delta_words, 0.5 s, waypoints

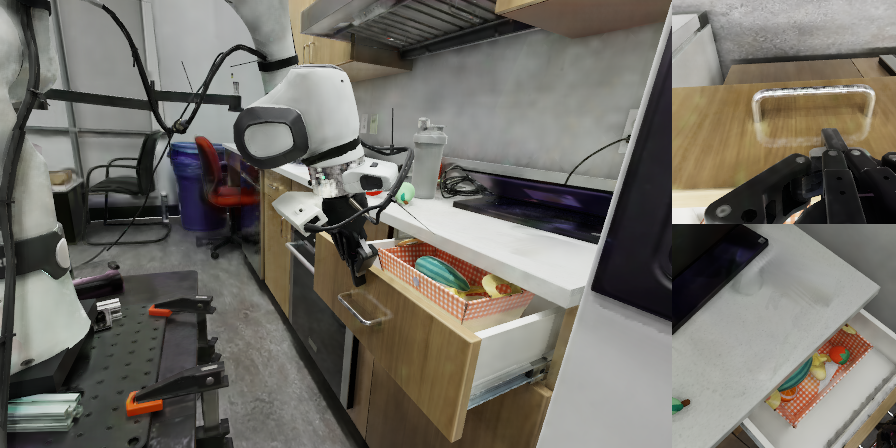R 55 252 531, 25 96 13, -43 -1 90, 0. Camera 396, 2 28 96, 100 -6 0

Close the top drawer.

R right 97 down 7 away 40 tipaway 5 ccw 1 tipright 11
